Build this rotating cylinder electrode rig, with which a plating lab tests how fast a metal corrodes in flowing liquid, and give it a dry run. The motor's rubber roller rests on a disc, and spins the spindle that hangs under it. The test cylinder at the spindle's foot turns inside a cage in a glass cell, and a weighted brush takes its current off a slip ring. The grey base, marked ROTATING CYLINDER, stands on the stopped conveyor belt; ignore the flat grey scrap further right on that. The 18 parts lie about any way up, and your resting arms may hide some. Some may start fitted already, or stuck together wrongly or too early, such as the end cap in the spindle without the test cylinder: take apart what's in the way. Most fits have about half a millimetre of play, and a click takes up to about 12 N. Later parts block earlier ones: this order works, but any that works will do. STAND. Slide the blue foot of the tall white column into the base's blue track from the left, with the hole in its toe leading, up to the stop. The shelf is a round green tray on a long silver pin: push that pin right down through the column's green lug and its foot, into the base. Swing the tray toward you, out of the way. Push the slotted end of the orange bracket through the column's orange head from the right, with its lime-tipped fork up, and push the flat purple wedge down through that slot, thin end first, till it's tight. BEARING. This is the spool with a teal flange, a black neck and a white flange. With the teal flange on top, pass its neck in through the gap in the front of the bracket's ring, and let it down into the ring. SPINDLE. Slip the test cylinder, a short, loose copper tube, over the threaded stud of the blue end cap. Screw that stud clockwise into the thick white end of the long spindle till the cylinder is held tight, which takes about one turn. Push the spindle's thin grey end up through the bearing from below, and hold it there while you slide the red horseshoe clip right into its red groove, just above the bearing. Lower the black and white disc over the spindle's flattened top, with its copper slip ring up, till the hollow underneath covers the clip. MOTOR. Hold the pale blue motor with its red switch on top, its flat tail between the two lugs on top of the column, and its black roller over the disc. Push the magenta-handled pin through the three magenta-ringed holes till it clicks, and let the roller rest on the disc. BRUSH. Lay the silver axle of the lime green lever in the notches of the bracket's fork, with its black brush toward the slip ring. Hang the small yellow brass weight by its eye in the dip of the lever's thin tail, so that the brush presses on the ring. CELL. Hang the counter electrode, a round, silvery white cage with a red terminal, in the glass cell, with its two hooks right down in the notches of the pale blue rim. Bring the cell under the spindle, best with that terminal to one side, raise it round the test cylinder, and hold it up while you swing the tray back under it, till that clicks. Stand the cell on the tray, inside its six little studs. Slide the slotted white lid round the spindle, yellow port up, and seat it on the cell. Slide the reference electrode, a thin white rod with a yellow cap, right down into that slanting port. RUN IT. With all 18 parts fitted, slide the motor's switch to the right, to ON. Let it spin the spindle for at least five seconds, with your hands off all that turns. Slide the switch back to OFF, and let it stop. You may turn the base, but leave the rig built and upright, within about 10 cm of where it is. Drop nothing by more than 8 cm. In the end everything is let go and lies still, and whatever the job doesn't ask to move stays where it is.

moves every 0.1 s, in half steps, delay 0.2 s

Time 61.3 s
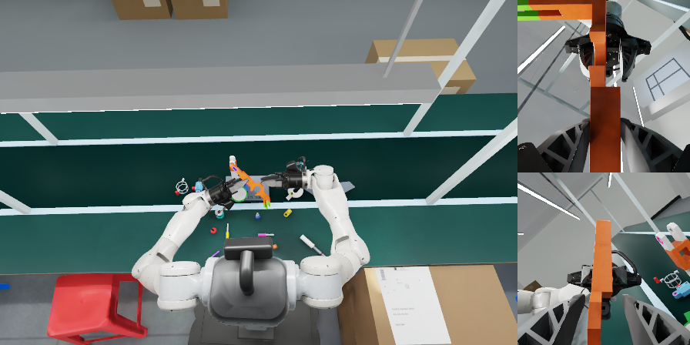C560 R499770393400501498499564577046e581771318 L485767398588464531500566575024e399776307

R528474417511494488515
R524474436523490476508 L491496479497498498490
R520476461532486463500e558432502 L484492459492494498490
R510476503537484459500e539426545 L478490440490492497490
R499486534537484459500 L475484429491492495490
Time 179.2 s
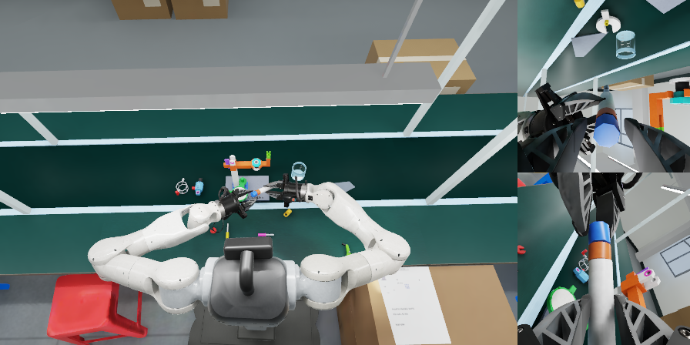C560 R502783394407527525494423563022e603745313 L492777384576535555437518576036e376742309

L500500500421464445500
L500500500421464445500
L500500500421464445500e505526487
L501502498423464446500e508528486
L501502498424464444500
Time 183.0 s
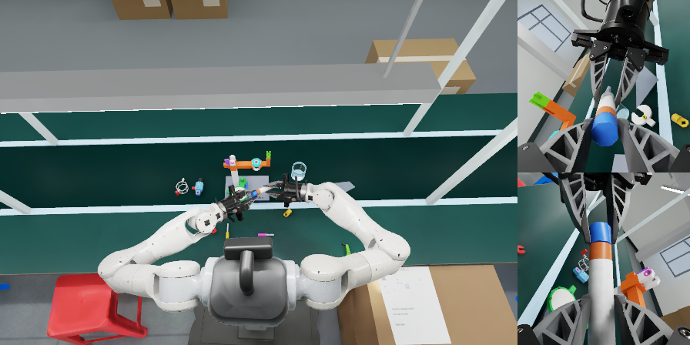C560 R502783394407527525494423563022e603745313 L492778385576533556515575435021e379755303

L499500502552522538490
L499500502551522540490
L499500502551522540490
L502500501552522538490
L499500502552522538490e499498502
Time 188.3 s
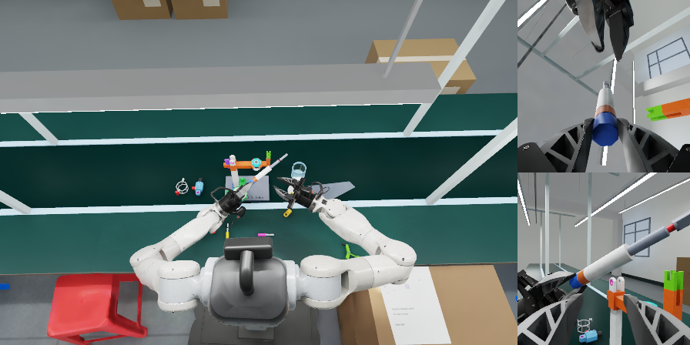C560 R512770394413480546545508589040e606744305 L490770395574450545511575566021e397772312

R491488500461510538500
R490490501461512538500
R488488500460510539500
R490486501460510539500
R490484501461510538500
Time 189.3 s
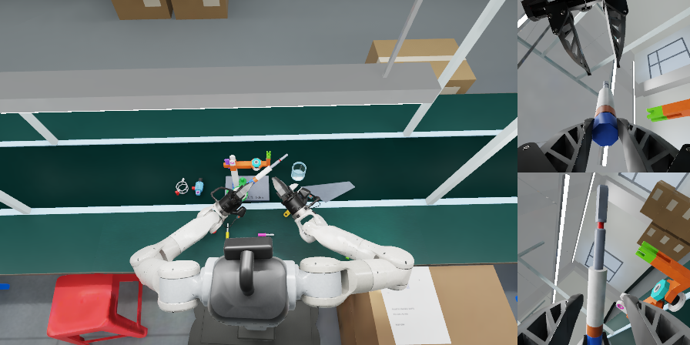C560 R510764396442475577528583548040e605748302 L490770395574450545511575566021e397772312

hold
hold
hold
hold
R487494520502498497500
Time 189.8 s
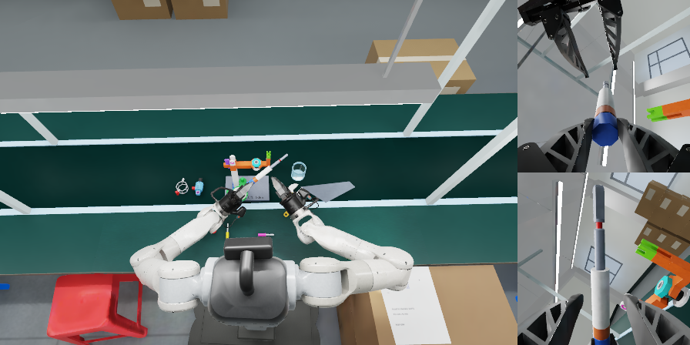C560 R509763395443475579526585545040e605749303 L490770395574450545511575566021e397772312

R472488537502498492500
R475482537503500495500
R480484528
R486490522
R487490520
R491494511503500499460
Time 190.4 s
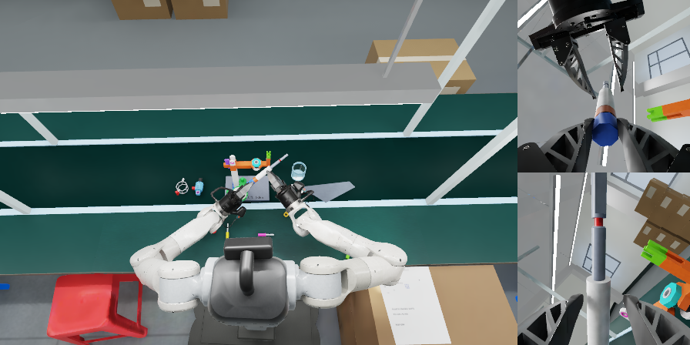C560 R504761403442477578528584546040e602752307 L490770395574450545511575566021e397772312

R495496504503500499460
R499500502500500500474
R500500500500500500479
R500500500500500500479
R500500500500500500479
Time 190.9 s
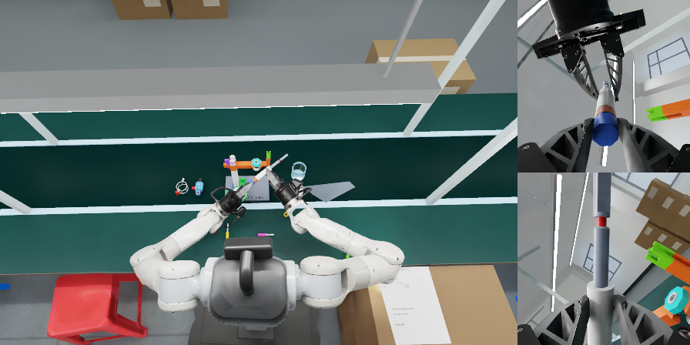C560 R503760404442476578528584546022e601754308 L490770395574450545511575566021e397772312

hold
hold
hold
hold
L500498500500502500514
L500498500500502500514
L500500500500500500511
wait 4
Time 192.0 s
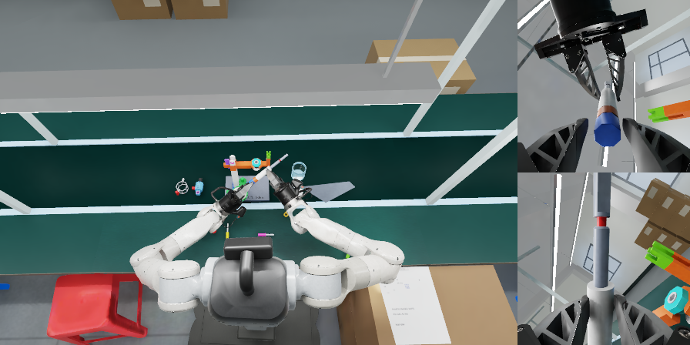C560 R503761404442476578528584546022e601754308 L490769395574450544511575566033e396772311

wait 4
L481512489
L462526479
L455532475
L455530475
L471518486
L489506499
hold
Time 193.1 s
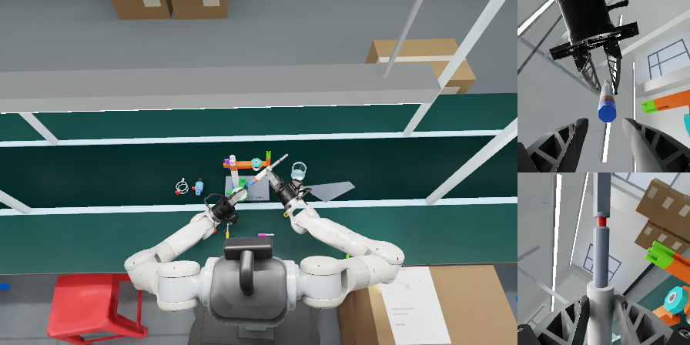C560 R503761404442476578528584546022e601754308 L481776390574450545511575565033e393771307

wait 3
R500514504504502493490
R499526506507504483490
R500542509510506478490
R499546511511506476490
R497566514514510467490
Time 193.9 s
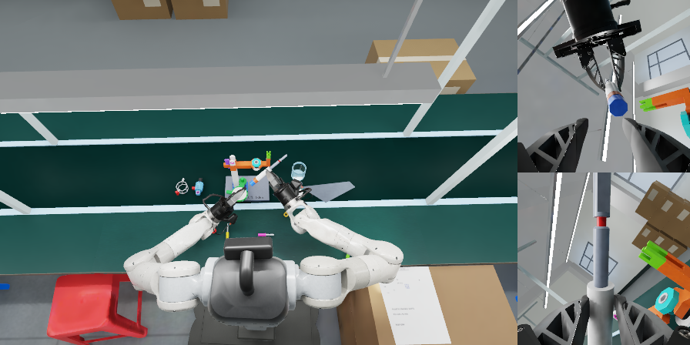C560 R503765405442478578538578550022e600755309 L481776390574450544511575566033e393771307

R497578517519512458490
R497586517517512457490
R499584518517512457490
R497584517520512456490
R497584517520512456490
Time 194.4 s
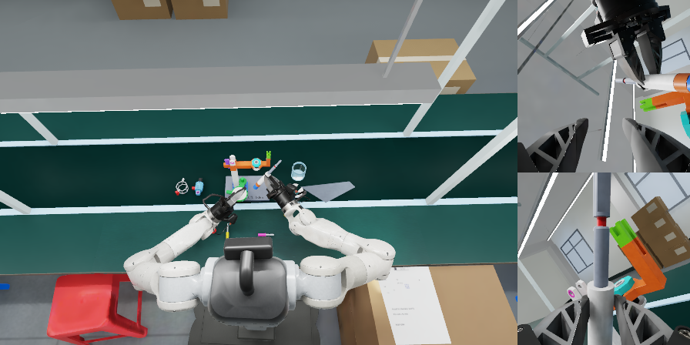C560 R502784409443487581567550555022e595760313 L481776390574450544511575566033e393771307

R496584516517512457490
R497584517517512457490
R497574514517510461490
R498566512514508467490
R498548508509506475490
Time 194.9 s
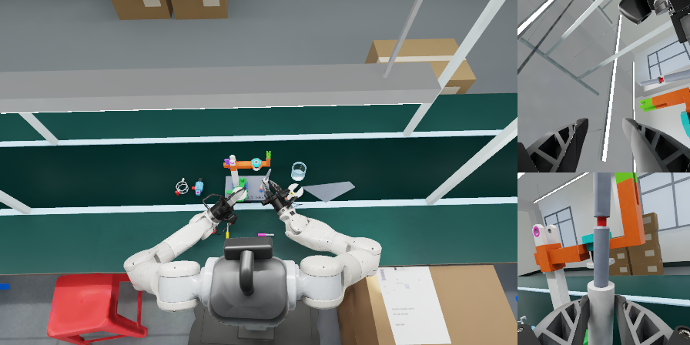C560 R502804414449493585585510552022e588766317 L481776390574450544511575566033e393771307

R499536506504504484490
R499518502502502492490
R498508499
hold
R499502497
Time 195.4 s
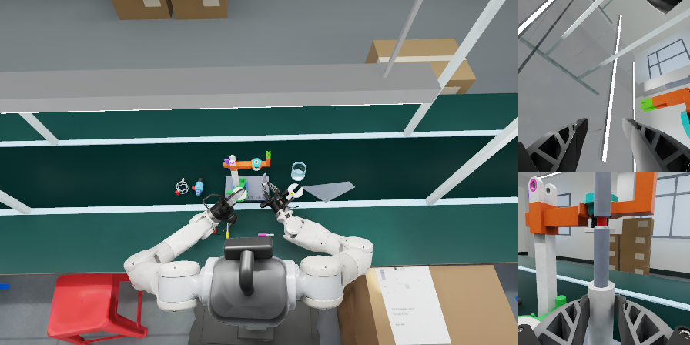C560 R502811416451495587587497549022e584769318 L481776390574450544511575566033e393771307

hold
R499504497
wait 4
L500498500e498500499
L499496502497500498500e500498500
L497492505496500495500e499498502
L496490507495500493500e500498504
L494486510494500490500e500498504
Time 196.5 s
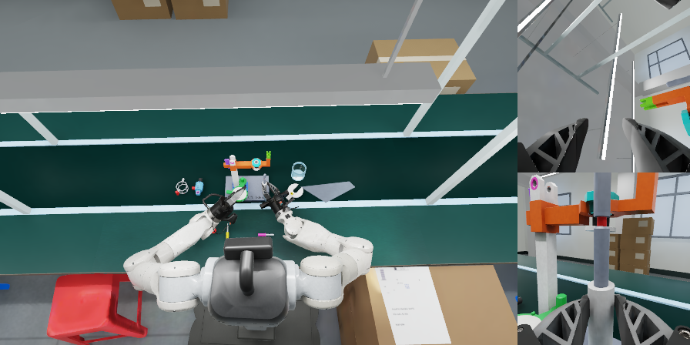C560 R501811415451495587587497549022e584769318 L480775391573449546512576564033e393771307

L493482512492500489500e499498506
L491478516492500486500e499496506
L489476517490500485500e498494508
L488474518487500482500e498494508
L486472522487500479500e499494511
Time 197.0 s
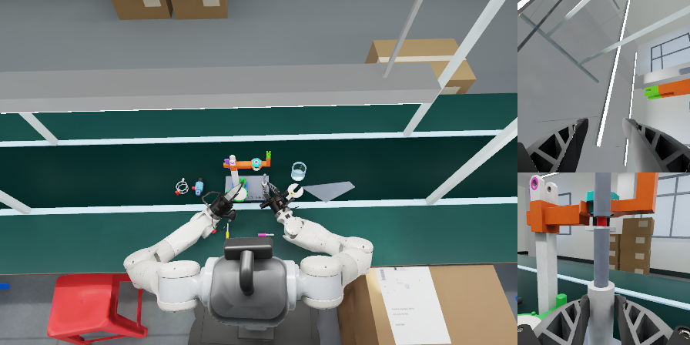C560 R501811415451495587587497549022e584769318 L477770395566445550521578559033e392770309

L482472524487502479500e500494512
L481472526486502476500e499494511
L477472529484500475500e499492513
L477474529482500474500e498492512
L474474531482500471500e498490512
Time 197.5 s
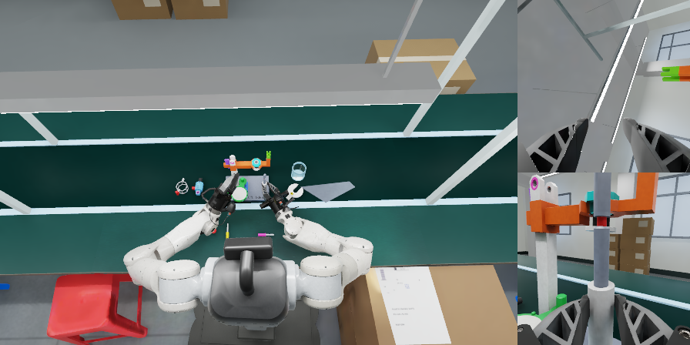C560 R501811415451495587587497549022e584769318 L472762403553439559538579548033e392768312

L474478531482502470500e499490513
L471480532481502469500e498490515
L469484535479500468500e498488515
L469486535479500468500e498488515
L467492534478500465500e498488515
